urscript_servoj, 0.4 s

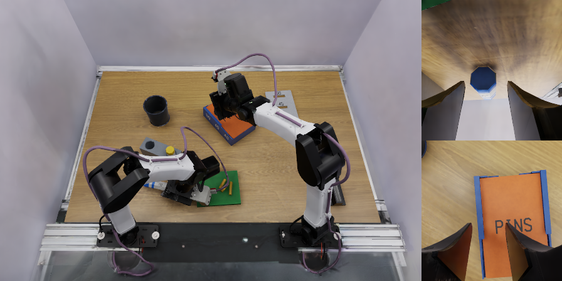R joints 33 112 86 -13 -1 0, 441 -10 129, 63 44 -64, 55 -83 -2, 43. L joints -56 99 52 -56 -14 47, 166 181 25, 8 33 -94, -97 25 1, 54. Camera -172 17 979, 49 1 -87, 0 -100 -1
servoj([0.5804, 1.9491, 1.4943, -0.2344, -0.0106, 0.0055]) # right
rq_move(127) # right
servoj([-0.9763, 1.7247, 0.9044, -0.9798, -0.2500, 0.8129]) # left
rq_move(95) # left

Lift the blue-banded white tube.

rq_move(124) # right
servoj([-0.9564, 1.7439, 0.8822, -0.9335, -0.2539, 0.8208]) # left
rq_move(93) # left
